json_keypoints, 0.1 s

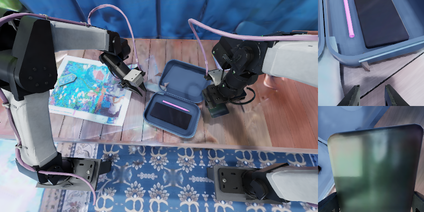R 257 -211 83, -3 -2 -100, 31 -95 1, 65. L 311 75 42, -44 -64 -63, -83 55 2, 22. Camera 59 -21 529, 36 4 -93, 5 -100 -2
{"right": {"points": [260.0, -209.3, 203.3, 243.7, -170.6, 83.1, 270.3, -251.7, 83.7]}, "left": {"points": [364.0, 152.2, 117.5, 293.6, 87.0, 42.3, 329.0, 63.5, 41.5]}}

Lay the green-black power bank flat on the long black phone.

{"right": {"points": [248.3, -175.7, 219.3, 228.3, -144.7, 99.2, 267.3, -207.8, 99.3]}, "left": {"points": [364.0, 152.2, 117.5, 293.5, 87.0, 42.3, 329.1, 63.5, 41.5]}}
